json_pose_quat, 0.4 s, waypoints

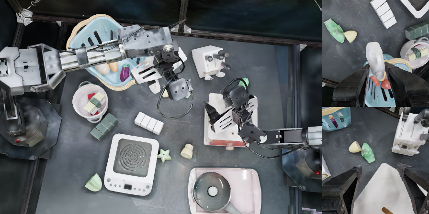R 134 -120 145, 65 55 -52, 63 -78 -4, 57. L 151 68 205, -9 11 -99, -61 78 14, 22. Camera -190 22 1062, 29 2 -96, 11 -99 1
{"right": {"position": [0.134, -0.120, 0.145], "rotation": [0.178, -0.825, -0.284, -0.455], "gripper": 0.057}, "left": {"position": [0.151, 0.068, 0.205], "rotation": [0.024, 0.325, -0.943, -0.066], "gripper": 0.022}}

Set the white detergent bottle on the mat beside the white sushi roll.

{"right": {"position": [0.134, -0.120, 0.146], "rotation": [0.178, -0.825, -0.283, -0.455]}, "left": {"position": [0.125, 0.031, 0.162], "rotation": [0.023, 0.316, -0.946, -0.062], "gripper": 0.000}}
